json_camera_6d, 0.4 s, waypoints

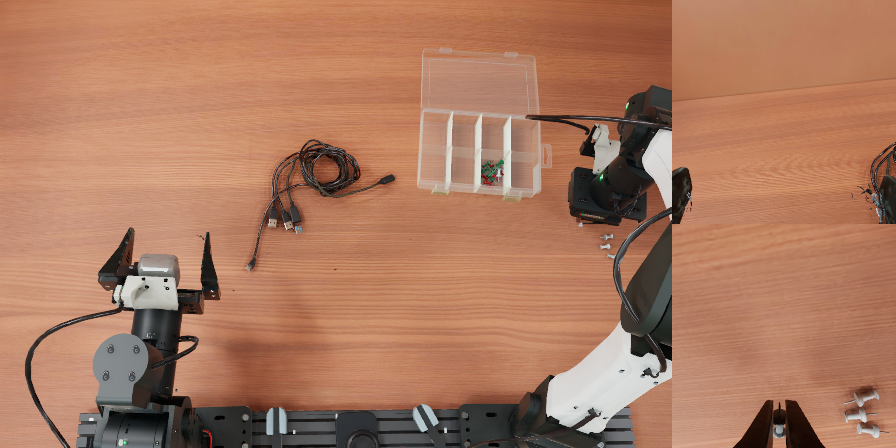R 385 -12 883, -1 36 93, 98 18 -6, 7. L -216 21 737, 2 -93 38, 99 6 11, 93. Camera 881, -1 -30 -96
{"right": {"position": [0.385, -0.012, 0.883], "rotation": [0.194, -0.916, 0.351, 0.981, 0.184, -0.061], "gripper": 0.007}, "left": {"position": [-0.216, 0.021, 0.737], "rotation": [0.123, -0.374, -0.919, 0.992, 0.065, 0.106], "gripper": 0.093}}

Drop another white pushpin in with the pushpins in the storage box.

{"right": {"position": [0.384, -0.028, 0.867], "rotation": [0.205, -0.930, 0.305, 0.979, 0.192, -0.072], "gripper": 0.000}, "left": {"position": [-0.216, 0.021, 0.737], "rotation": [0.123, -0.373, -0.920, 0.992, 0.064, 0.106], "gripper": 0.093}}
